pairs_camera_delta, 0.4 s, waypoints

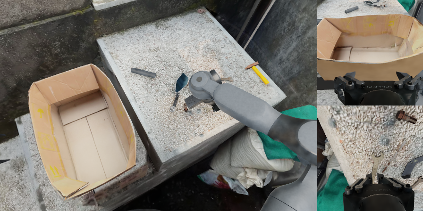R 271 8 950, 41 25 88, -38 -83 41, 13. L -559 155 761, 64 3 77, 43 81 -40, 101. Camera 1103, 7 -47 -88

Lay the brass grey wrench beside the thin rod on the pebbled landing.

R: position x=-49 y=+27 z=+21 rotation rx=-0.1 ry=-0.3 rz=-0.5 grip=-13 | L: position x=+0 y=+0 z=+0 rotation rx=+0.0 ry=-0.1 rz=-0.1 grip=+1
